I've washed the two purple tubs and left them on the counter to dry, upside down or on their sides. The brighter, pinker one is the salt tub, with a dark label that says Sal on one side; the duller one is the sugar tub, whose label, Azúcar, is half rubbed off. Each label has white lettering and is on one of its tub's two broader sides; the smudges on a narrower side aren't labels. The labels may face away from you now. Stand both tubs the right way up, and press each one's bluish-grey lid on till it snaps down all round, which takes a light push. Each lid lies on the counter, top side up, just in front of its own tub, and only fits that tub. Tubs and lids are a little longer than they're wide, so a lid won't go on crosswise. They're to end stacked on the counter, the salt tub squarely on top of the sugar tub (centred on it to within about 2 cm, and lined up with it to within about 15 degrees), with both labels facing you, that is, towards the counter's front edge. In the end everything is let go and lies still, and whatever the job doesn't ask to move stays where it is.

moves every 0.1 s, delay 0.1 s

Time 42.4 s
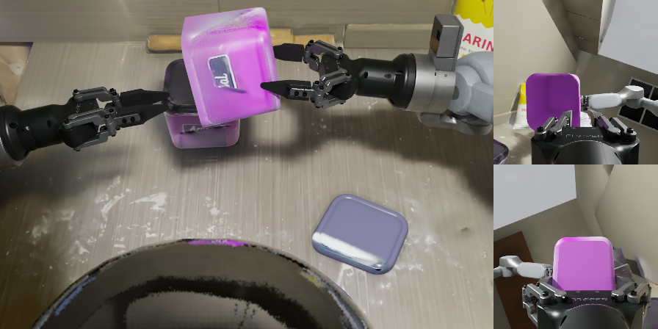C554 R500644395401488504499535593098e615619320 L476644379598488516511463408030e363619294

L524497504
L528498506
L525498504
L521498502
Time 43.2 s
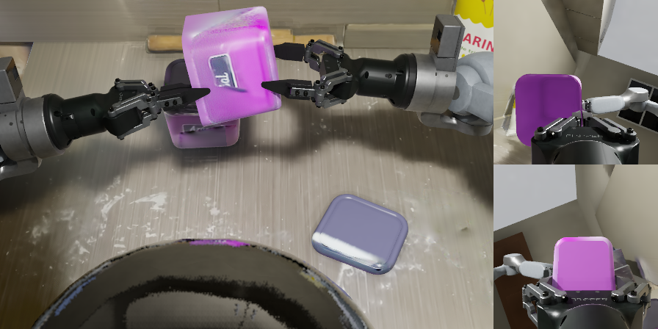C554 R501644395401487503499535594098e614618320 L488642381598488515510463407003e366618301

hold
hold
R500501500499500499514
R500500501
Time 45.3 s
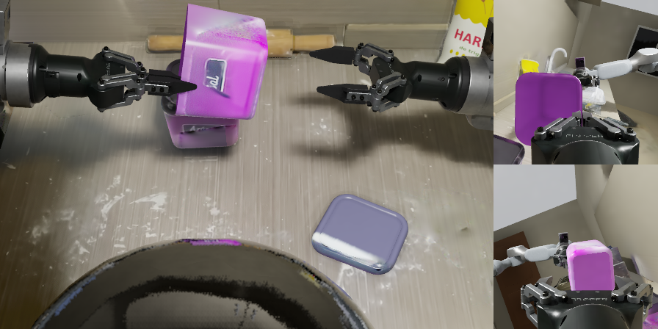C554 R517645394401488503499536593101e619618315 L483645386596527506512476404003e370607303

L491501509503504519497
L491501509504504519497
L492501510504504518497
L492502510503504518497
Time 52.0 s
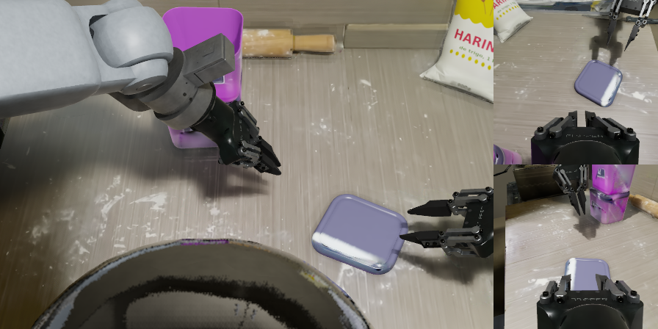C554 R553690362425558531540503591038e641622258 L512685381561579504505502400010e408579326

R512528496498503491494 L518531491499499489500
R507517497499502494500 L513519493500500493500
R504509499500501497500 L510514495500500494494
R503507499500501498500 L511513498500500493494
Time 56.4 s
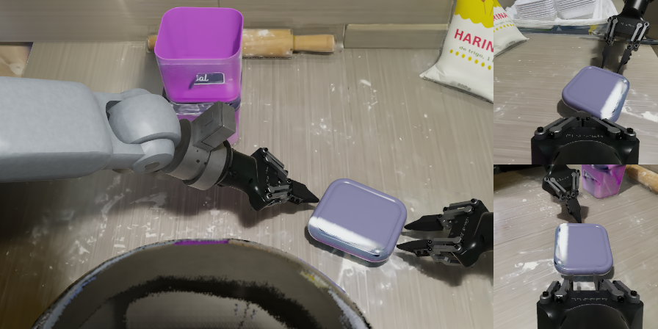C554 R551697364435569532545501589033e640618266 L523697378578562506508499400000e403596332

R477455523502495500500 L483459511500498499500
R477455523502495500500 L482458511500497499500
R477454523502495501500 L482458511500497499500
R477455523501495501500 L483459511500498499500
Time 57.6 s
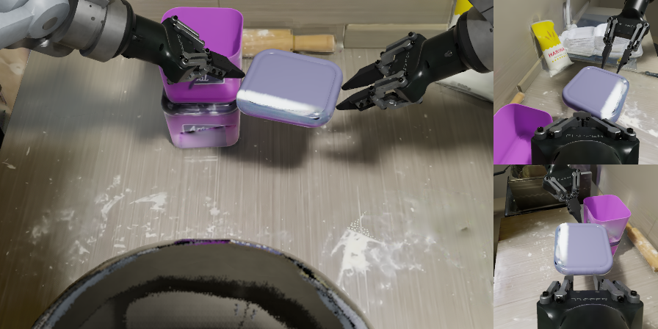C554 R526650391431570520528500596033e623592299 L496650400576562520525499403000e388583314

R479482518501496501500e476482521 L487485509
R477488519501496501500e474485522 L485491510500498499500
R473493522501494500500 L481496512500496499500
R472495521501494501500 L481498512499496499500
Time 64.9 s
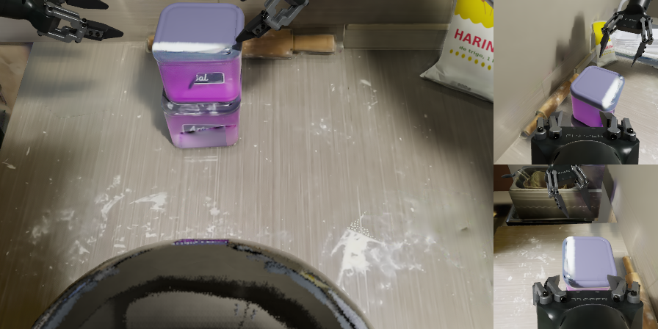C554 R496646417431572505506499600091e586592333 L453649419573558536545498411075e377590306

R511495498501500501505 L497500499
R509496497 L497500499
R507496498 L497500500
R506496499500500500506 L496500498500500500524
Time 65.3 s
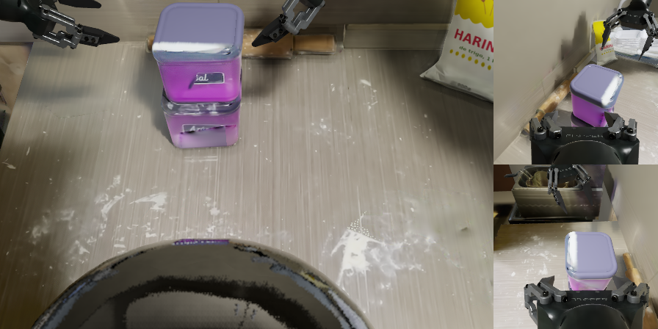C554 R500645416431572505507499600095e589592331 L451649419573559536546498411077e377590305

R507496499500500500506 L495500497500500500524
R508496499 L494500497500500500516
R507496499 L496500497
R503497499 L498500499
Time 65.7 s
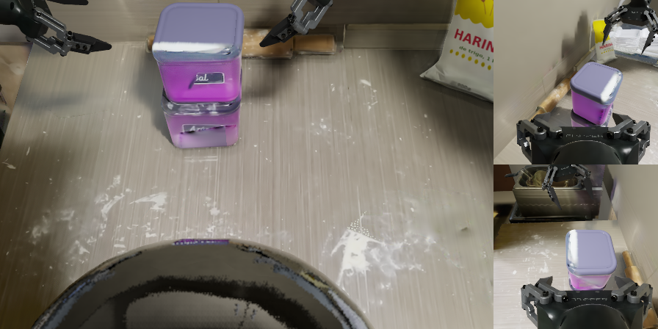C554 R502645416431572505507499600101e590591330 L449649418573559536545498411101e376590304

R501497500
R501497500
R501497500
R501498500
hold
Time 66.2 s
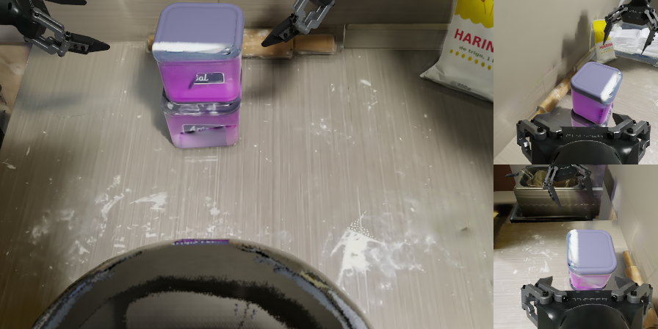C554 R502644415431572505507499600101e591591330 L449649418573559536545498411101e376591304

hold
hold
hold
hold
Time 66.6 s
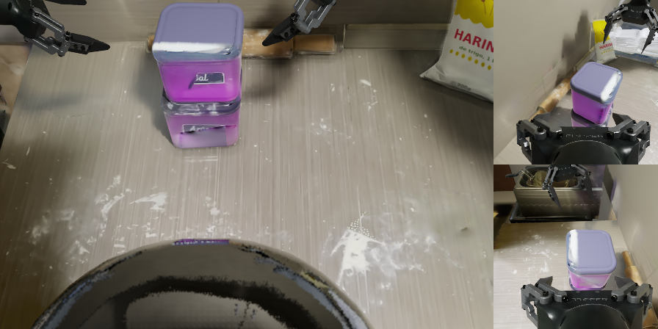C554 R502644415431572505507499600101e591591330 L449649418573559536545498411101e376591304

hold
hold
hold
hold
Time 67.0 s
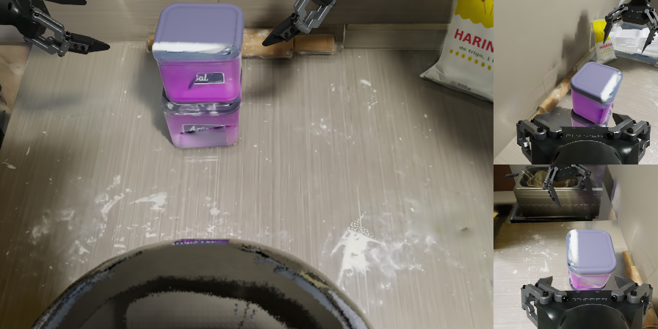C554 R502644415431572505507499600101e591591330 L449649418573559536545498411101e376591304

hold
hold
hold
hold
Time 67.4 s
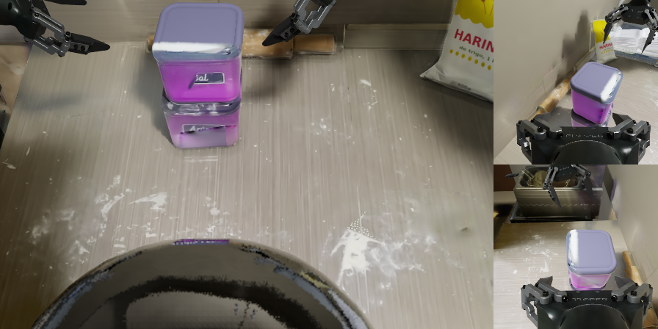C554 R502644415431572505507499600101e591591330 L449649418573559536545498411101e376591304

done
